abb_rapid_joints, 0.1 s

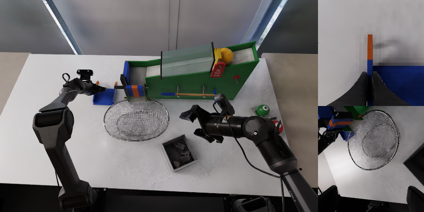R joints 23 70 -60 40 56 35, 246 -78 282, 29 65 -70, -35 -61 -71, 82. L joints 11 129 -87 -20 25 26, 520 395 28, 50 0 -87, 0 -100 0, 6. Camera 3 0 875, 46 5 -89, 6 -100 -2
T_ROB_R: MoveAbsJ [22.6,69.8,-60.5,39.6,55.9,34.6], vmax, fine, tool0;
T_ROB_R: g_MoveTo 82.4;
T_ROB_L: MoveAbsJ [10.6,128.7,-86.7,-20.3,24.7,26.5], vmax, fine, tool0;
T_ROB_L: g_MoveTo 5.9;

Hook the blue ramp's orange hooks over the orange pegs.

T_ROB_R: g_MoveTo 82.9;
T_ROB_L: MoveAbsJ [10.7,128.3,-86.8,-19.8,25.2,26.2], vmax, fine, tool0;
T_ROB_L: g_MoveTo 0.0;
